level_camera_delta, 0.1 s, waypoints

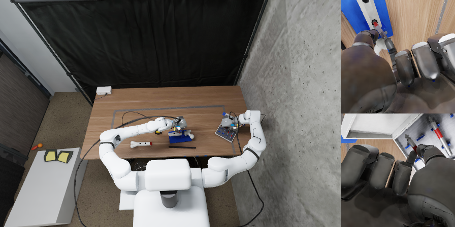R 449 1324 705, 30 93 21, 83 -14 -54, 4, tips -55 -157 227, -54 -168 228, -30 -144 134, -9 -147 131, 10 -154 123. L 63 1258 656, -16 97 19, 74 0 67, 16, tips -58 155 221, -57 179 222, -30 153 127, -9 155 123, 10 161 115. Camera 1392, -1 84 54, 100 1 0

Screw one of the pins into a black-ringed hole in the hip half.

R500500500500501500497t500500500 L496504504500517501502t500501500i500499500
